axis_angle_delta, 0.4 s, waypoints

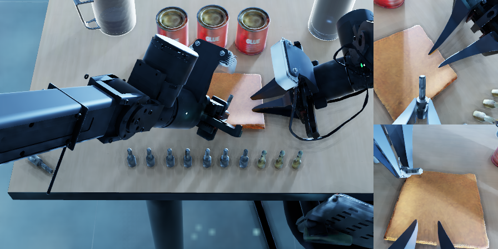R 455 -113 15, -5 88 -48, 100 6 1, 20. L 413 -45 39, 41 -57 -71, -60 -75 26, 12. Camera -6 -11 698, 52 2 -86, 3 -100 0

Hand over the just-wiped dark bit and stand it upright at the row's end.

right position: -1.7 0.8 8.0; rotation: 0.39 0.82 -0.41 6.5; gripper: 2.0
left position: 0.5 -0.2 4.0; rotation: -0.09 -0.72 -0.69 37.1; gripper: 0.0
